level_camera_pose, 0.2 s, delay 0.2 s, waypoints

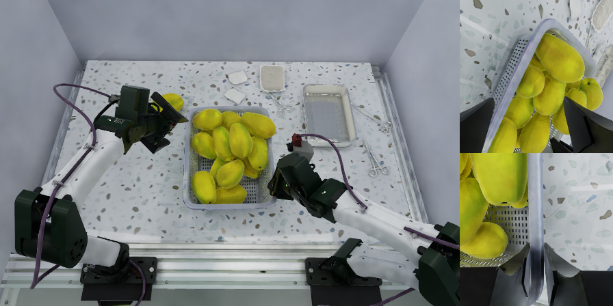R 129 865 380, -26 71 65, 94 33 1, 14. L -155 786 513, 26 74 62, 64 -62 46, 80. Camera 962, 0 87 49, 100 0 0
R532716345474571565594533501014 L461697378526574562564438546080

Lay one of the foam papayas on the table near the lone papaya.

R532716345474571565594533501000 L470693385532586539546450574080
